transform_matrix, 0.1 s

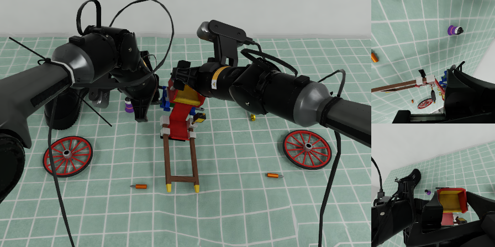R 479 32 154, 70 41 -58, 16 -89 -44, 72. L 462 116 114, 38 -21 -90, 92 -1 39, 7. Camera 12 52 577, 63 -1 -77, -1 -100 1
right matrix: 0.695 0.155 0.702 0.479 -0.217 -0.886 0.411 0.032 0.685 -0.438 -0.582 0.154; gripper: 0.072
left matrix: 0.086 0.922 0.378 0.462 0.978 -0.007 -0.207 0.116 -0.189 0.388 -0.902 0.114; gripper: 0.007

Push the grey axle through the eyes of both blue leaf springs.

right matrix: 0.697 0.158 0.700 0.478 -0.204 -0.891 0.404 0.033 0.688 -0.425 -0.589 0.153; gripper: 0.032
left matrix: 0.086 0.922 0.378 0.462 0.978 -0.006 -0.208 0.116 -0.189 0.388 -0.902 0.115; gripper: 0.000
